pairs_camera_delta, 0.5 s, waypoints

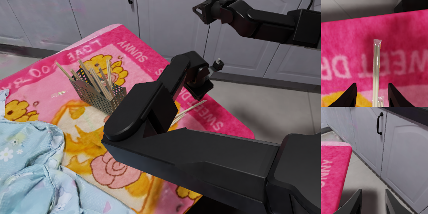R 138 -367 901, -61 -37 71, 76 -53 37, 25. L 127 -44 847, 17 46 87, 55 69 -47, 34. Camera 739, 0 -57 -82

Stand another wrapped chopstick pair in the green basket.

R: position x=+0 y=+0 z=+0 rotation rx=+0.4 ry=-0.5 rz=+0.0 grip=+1 | L: position x=+8 y=+12 z=+20 rotation rx=-0.5 ry=+0.4 rz=+0.3 grip=+1
